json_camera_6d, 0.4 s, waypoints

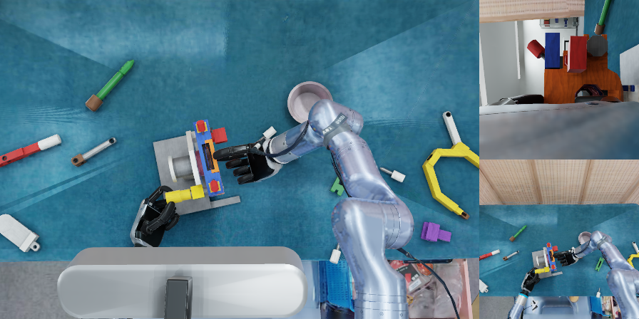R -49 -4 1005, -98 -19 2, -1 16 99, 35, tips -17 92 118, -34 117 143, -35 76 91, -47 74 74, -61 70 60. L -149 85 1035, 50 -66 -56, -14 -70 70, 25, tips 8 95 117, 30 113 145, 31 83 91, 43 84 73, 56 79 58. Camera 1152, 0 -16 -99
{"right": {"position": [-0.049, -0.004, 1.005], "rotation": [0.194, -0.967, 0.162, -0.009, 0.164, 0.986], "gripper": 0.035, "thumb": [-0.017, 0.092, 0.118], "index": [-0.034, 0.117, 0.143], "middle": [-0.035, 0.076, 0.091], "ring": [-0.047, 0.074, 0.074], "little": [-0.061, 0.070, 0.060]}, "left": {"position": [-0.149, 0.085, 1.035], "rotation": [0.856, 0.272, 0.439, -0.138, -0.698, 0.702], "gripper": 0.025, "thumb": [0.008, 0.095, 0.117], "index": [0.030, 0.113, 0.145], "middle": [0.031, 0.083, 0.091], "ring": [0.043, 0.084, 0.073], "little": [0.056, 0.079, 0.058]}}

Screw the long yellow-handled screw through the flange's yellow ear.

{"right": {"position": [-0.049, -0.003, 1.005], "rotation": [0.192, -0.968, 0.163, -0.010, 0.164, 0.986], "gripper": 0.000, "thumb": [-0.017, 0.092, 0.119], "index": [-0.034, 0.116, 0.143], "middle": [-0.035, 0.076, 0.091], "ring": [-0.047, 0.074, 0.074], "little": [-0.061, 0.070, 0.060]}, "left": {"position": [-0.148, 0.086, 1.035], "rotation": [0.854, 0.273, 0.443, -0.138, -0.702, 0.699], "gripper": 0.044, "thumb": [0.010, 0.093, 0.121], "index": [0.030, 0.119, 0.147], "middle": [0.031, 0.083, 0.091], "ring": [0.043, 0.084, 0.073], "little": [0.056, 0.079, 0.058]}}
